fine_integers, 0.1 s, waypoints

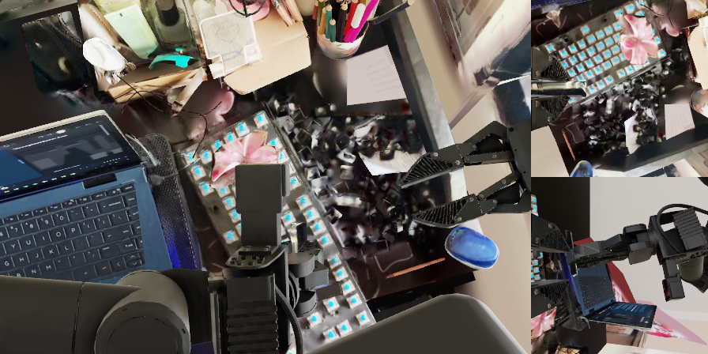R 239 -154 210, 0 98 -18, 100 0 -1, 33. L 220 -19 148, 22 -29 -93, -32 -92 21, 17. Camera 160 40 1065, 17 -5 -98, -31 -95 0
23944,-15397,20955,-13491,-13338,-11147,3325,22040,-1884,14770,28207,-4267,3889,1709

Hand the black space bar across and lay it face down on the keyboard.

23957,-15436,20945,-13364,-13341,-11185,3390,22787,-2755,11323,31196,-580,284,0
